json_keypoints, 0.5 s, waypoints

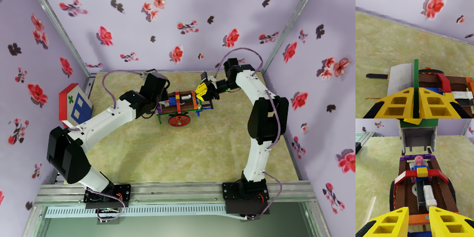R 405 -109 201, -2 90 -43, 100 3 0, 22. L 399 74 236, 79 -10 -60, 8 -96 27, 5. Camera -106 -5 847, 50 -1 -86, -1 -100 0
{"right": {"points": [407.8, -218.0, 252.0, 383.9, -110.0, 201.0, 426.1, -108.9, 201.0]}, "left": {"points": [304.3, 86.0, 308.4, 400.5, 62.6, 239.5, 398.4, 86.4, 232.9]}}

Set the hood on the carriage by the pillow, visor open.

{"right": {"points": [407.7, -217.9, 252.3, 383.8, -109.9, 201.2, 425.8, -108.8, 201.2]}, "left": {"points": [300.9, 85.9, 298.1, 398.0, 66.2, 229.7, 396.1, 85.3, 224.3]}}
